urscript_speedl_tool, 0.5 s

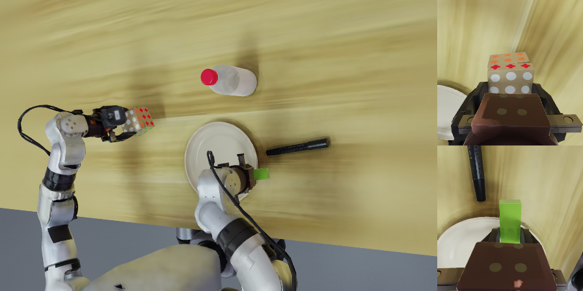R -330 722 -131, -7 100 -3, 19 -2 -98, 22. L -633 682 -21, 13 99 6, -38 0 93, 54. Camera 785, -49 87 -9, 87 49 0

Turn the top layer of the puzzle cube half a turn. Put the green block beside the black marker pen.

speedl(in_tool([0.077, 0.047, 0.076, 0.00, -0.01, 0.01]), a=5) # right
rq_move(226) # right
speedl(in_tool([-0.076, -0.078, 0.003, -0.01, -0.14, 0.29]), a=5) # left
rq_move(163) # left
